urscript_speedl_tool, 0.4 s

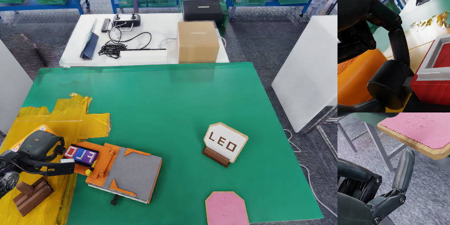R 251 696 21, -42 9 91, 9 99 -6, 31, tips 76 129 62, 55 132 144, 33 95 74, 11 104 76, -11 113 68. L -407 676 317, 2 96 29, -51 26 -82, 29, tips 47 -127 88, 4 -134 148, -10 -96 73, -31 -98 75, -50 -97 68. Camera 734, 1 81 59, 100 -1 0

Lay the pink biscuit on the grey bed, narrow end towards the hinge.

speedl(in_tool([0.000, 0.000, 0.000, 0.00, 0.00, 0.00]), a=5) # right
rq_move(182) # right
set_thumb([0.000, 0.000, 0.000]) # right
set_index([0.000, 0.000, 0.000]) # right
set_middle([0.000, 0.000, 0.000]) # right
set_ring([0.000, 0.000, 0.000]) # right
set_little([0.000, 0.000, 0.000]) # right
speedl(in_tool([-0.012, -0.028, 0.010, 0.02, 0.03, 0.16]), a=5) # left
rq_move(217) # left
set_thumb([0.000, 0.000, 0.000]) # left
set_index([0.000, 0.000, 0.000]) # left
set_middle([0.000, 0.000, 0.000]) # left
set_ring([0.000, 0.000, 0.000]) # left
set_little([0.000, 0.000, 0.000]) # left
